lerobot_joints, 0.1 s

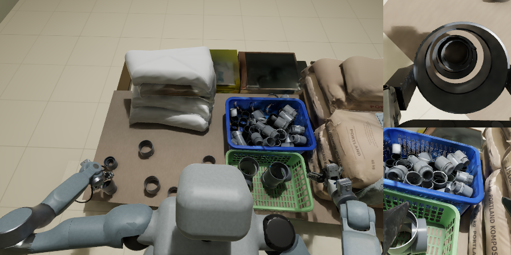R joints -146 52 108 126 55 -18 -24, 326 -521 382, 87 0 -50, 15 -95 26, 101. L joints 8 12 61 -110 -142 17 -44, 273 540 116, 14 15 -98, 71 -71 0, 81. Camera -91 39 1337, 52 2 -85, 4 -100 0
{"right_j1.pos": -145.5, "right_j2.pos": 51.5, "right_j3.pos": 108.3, "right_j4.pos": 125.6, "right_j5.pos": 55.2, "right_j6.pos": -18.4, "right_j7.pos": -24.2, "right_grip.pos": 100, "left_j1.pos": 8.3, "left_j2.pos": 12.0, "left_j3.pos": 61.4, "left_j4.pos": -110.2, "left_j5.pos": -141.6, "left_j6.pos": 17.5, "left_j7.pos": -44.0, "left_grip.pos": 80}

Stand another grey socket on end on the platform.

{"right_j1.pos": -145.5, "right_j2.pos": 51.5, "right_j3.pos": 108.3, "right_j4.pos": 125.6, "right_j5.pos": 55.2, "right_j6.pos": -18.4, "right_j7.pos": -24.2, "right_grip.pos": 100, "left_j1.pos": 8.3, "left_j2.pos": 12.0, "left_j3.pos": 61.2, "left_j4.pos": -110.4, "left_j5.pos": -141.7, "left_j6.pos": 17.6, "left_j7.pos": -44.2, "left_grip.pos": 40}
